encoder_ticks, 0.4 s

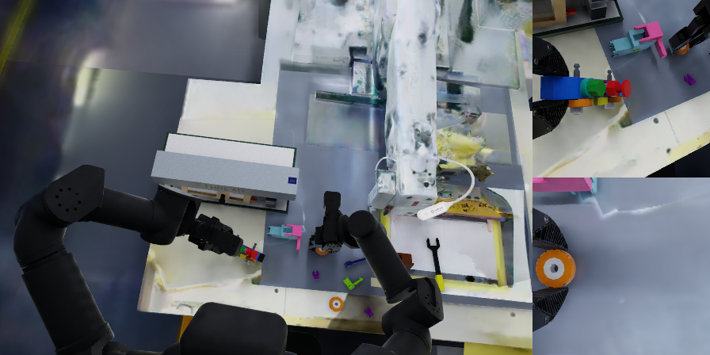R joints -38 -32 50 -71 -110 60 -61, 402 -208 12, 1 0 -100, 0 -100 0, 43. L joints -118 30 -148 -122 54 21 -9, 357 91 167, 8 -32 -95, -93 33 -19, 26. Camera 62 -41 1441, 37 2 -93, 9 -100 1
1621,1679,2611,1241,791,2734,1353,43,704,2395,361,659,2659,2289,1947,26

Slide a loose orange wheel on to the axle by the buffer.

1629,1649,2591,1170,721,2746,1284,0,732,2437,311,591,2539,2284,2120,0
